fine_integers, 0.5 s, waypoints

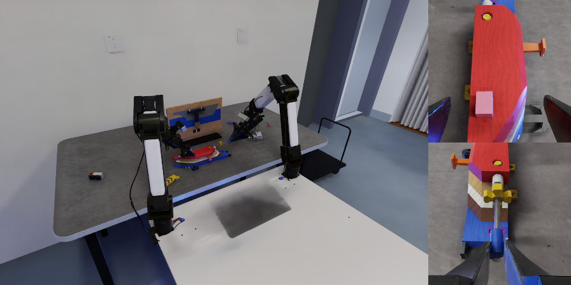R 312 -184 69, 1 86 -51, 100 -1 -1, 10. L 304 60 81, -1 -72 -70, -100 2 0, 76. Camera -577 430 666, 75 -43 -49, -50 -87 0
31156,-18358,6866,-16024,-15774,-9101,1015,30385,5968,8137,17340,-17662,7312,7567

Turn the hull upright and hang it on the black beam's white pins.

31012,-18333,5866,-16068,-15720,-8978,0,30123,6102,8017,17379,-17678,7189,7566
